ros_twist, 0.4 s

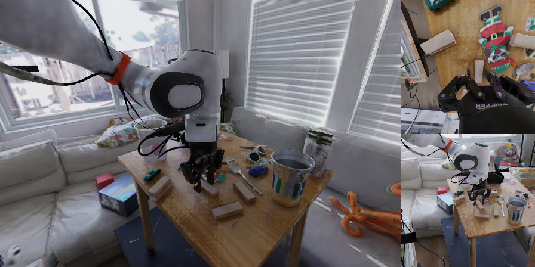R 502 -79 22, 0 1 -100, 100 -6 0, 47. Camera 203 -382 355, 64 67 -38, 71 -70 -3

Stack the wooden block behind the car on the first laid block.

twist: {linear: {x: 0.001, y: 0.000, z: -0.001}, angular: {x: 0.00, y: -0.01, z: 0.00}}
gripper: {position: 0.046}
